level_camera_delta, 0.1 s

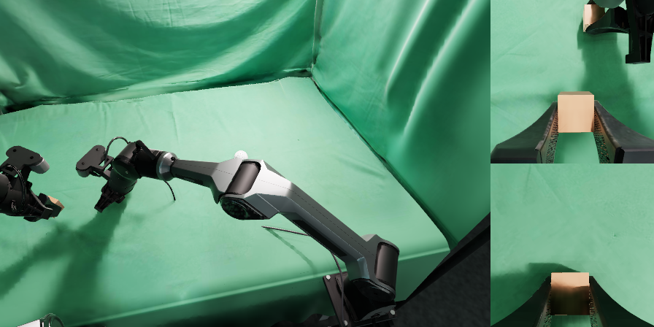R -339 644 457, -49 84 22, 40 -1 92, 29. L -424 551 351, 17 92 36, 91 0 -41, 29. Camera 664, 0 76 65, 100 0 0

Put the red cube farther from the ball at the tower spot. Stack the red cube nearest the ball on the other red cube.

R503508499499500498490 L500500500500500500490
